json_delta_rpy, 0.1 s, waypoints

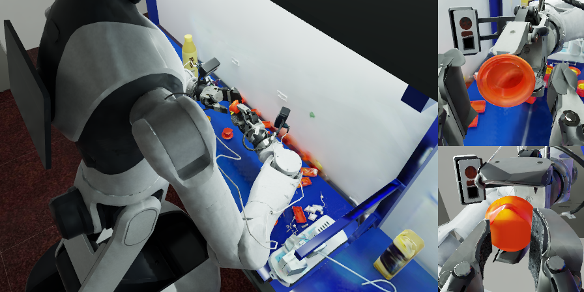R 336 -9 195, 9 98 16, -5 17 -98, 28. L 327 15 204, 25 -95 18, -97 -25 1, 57. Camera -170 -635 941, 37 54 -75, 82 -57 0

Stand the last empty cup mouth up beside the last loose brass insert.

{"right": {"position": {"x": 0.2, "y": -0.2, "z": 0.0}, "rotation": {"roll": -0.3, "pitch": -0.3, "yaw": -0.3}, "grip": 0.12}, "left": {"position": {"x": 2.4, "y": -1.9, "z": -0.1}, "rotation": {"roll": 0.1, "pitch": 0.0, "yaw": 0.1}, "grip": 0.18}}
